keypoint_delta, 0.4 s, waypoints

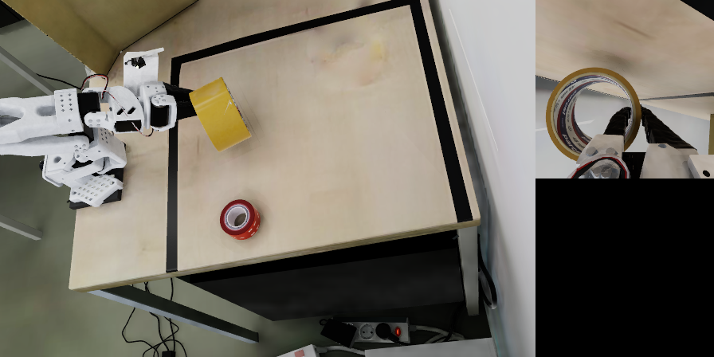R -303 568 402, 78 58 23, -41 20 89, 9. Camera 631, -32 85 41, 94 35 0

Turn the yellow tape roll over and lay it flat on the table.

R501497501499498508506495492
